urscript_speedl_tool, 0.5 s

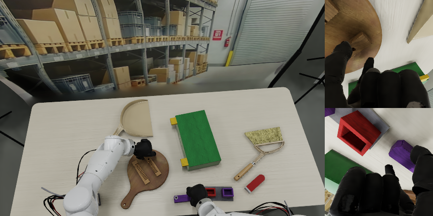R 149 1330 241, -24 97 -3, 10 0 -99, 45, tips 3 -108 207, 10 -165 201, -3 -123 128, 10 -123 116, 29 -121 107. L -100 1314 451, 8 98 -19, 85 3 53, 40, tips -11 119 223, -8 167 206, -14 122 126, 0 125 114, 14 123 106. Camera 1369, -1 87 49, 100 1 0

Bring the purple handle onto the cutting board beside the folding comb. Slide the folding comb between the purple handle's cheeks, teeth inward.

speedl(in_tool([0.006, -0.005, 0.028, 0.00, 0.00, -0.01]), a=5) # right
rq_move(141) # right
set_thumb([0.001, -0.002, -0.001]) # right
set_index([0.000, 0.000, 0.000]) # right
set_middle([0.000, 0.000, 0.000]) # right
set_ring([0.000, 0.000, 0.000]) # right
set_little([0.000, 0.000, 0.000]) # right
speedl(in_tool([0.008, -0.001, 0.026, 0.01, 0.01, 0.00]), a=5) # left
rq_move(163) # left
set_thumb([0.009, 0.008, -0.003]) # left
set_index([0.005, -0.007, -0.003]) # left
set_middle([0.000, 0.000, 0.000]) # left
set_ring([0.000, 0.000, 0.000]) # left
set_little([0.000, 0.000, 0.000]) # left
